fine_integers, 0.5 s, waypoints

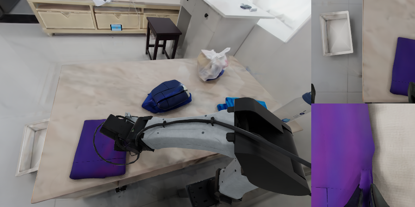R 246 7 467, 31 16 -94, -18 -96 -22, 9. L 275 336 756, 47 0 -88, 2 -100 1, 98. Camera 55 -1 1011, 54 -24 -80, -25 -96 12
24642,744,46705,-28990,3184,-4329,890,27550,33621,75551,30375,362,7667,9820

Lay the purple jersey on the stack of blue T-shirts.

24188,-3434,55087,-28393,1954,-5031,0,27549,33631,75560,30372,371,7694,9820
